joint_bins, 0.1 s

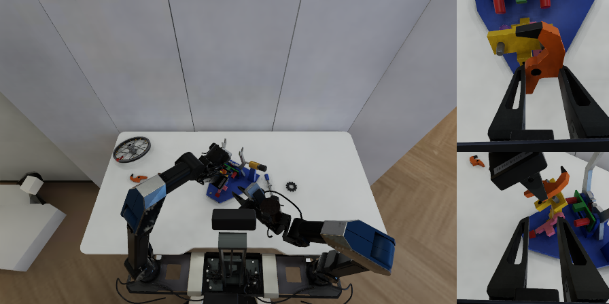R joints 63 87 -33 -38 -18 6, 218 -15 193, 70 66 -26, 69 -73 0, 27. L joints -45 111 -100 53 5 -7, 292 59 150, 36 -23 -90, -60 -80 -4, 32. Camera -139 4 951, 57 2 -82, 2 -100 -1

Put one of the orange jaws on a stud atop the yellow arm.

128 128 128 128 128 128 71 127 129 128 126 129 126 0
